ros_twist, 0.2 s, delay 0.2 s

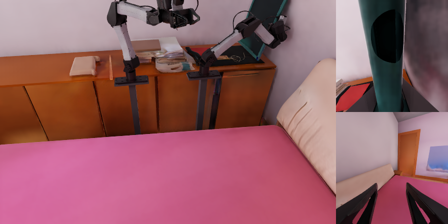R 321 56 645, 89 41 17, 42 -91 -1, 59. L -263 761 409, -99 4 12, 1 97 -25, 16. Camera 1296 -175 926, -79 10 -61, 14 99 -1

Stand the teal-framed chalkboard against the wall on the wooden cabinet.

right_twist: {linear: {x: 0.000, y: 0.000, z: 0.000}, angular: {x: 0.00, y: 0.00, z: 0.00}}
right_gripper: {position: 0.060}
left_twist: {linear: {x: 0.001, y: -0.002, z: 0.002}, angular: {x: 0.00, y: 0.00, z: 0.00}}
left_gripper: {position: 0.000}
